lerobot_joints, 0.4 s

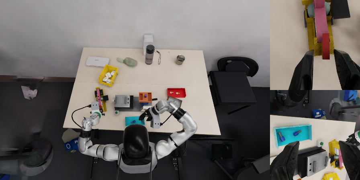R joints -115 -78 84 -9 45 -52 75, 175 -47 236, -27 57 -77, 0 80 60, 56. L joints -22 67 14 -14 -112 68 53, 298 268 90, 64 6 -77, 9 -100 0, 28. Camera 2 0 1058, 41 0 -91, -4 -100 -2
{"right_j1.pos": -115.3, "right_j2.pos": -78.3, "right_j3.pos": 83.6, "right_j4.pos": -9.3, "right_j5.pos": 44.6, "right_j6.pos": -52.4, "right_j7.pos": 74.8, "right_grip.pos": 68, "left_j1.pos": -22.5, "left_j2.pos": 66.8, "left_j3.pos": 14.1, "left_j4.pos": -13.8, "left_j5.pos": -112.2, "left_j6.pos": 68.3, "left_j7.pos": 53.5, "left_grip.pos": 34}

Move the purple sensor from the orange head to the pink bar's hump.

{"right_j1.pos": -115.3, "right_j2.pos": -78.3, "right_j3.pos": 83.6, "right_j4.pos": -9.3, "right_j5.pos": 44.6, "right_j6.pos": -52.4, "right_j7.pos": 74.8, "right_grip.pos": 69, "left_j1.pos": -19.7, "left_j2.pos": 66.4, "left_j3.pos": 20.9, "left_j4.pos": -17.6, "left_j5.pos": -104.9, "left_j6.pos": 73.0, "left_j7.pos": 41.8, "left_grip.pos": 34}
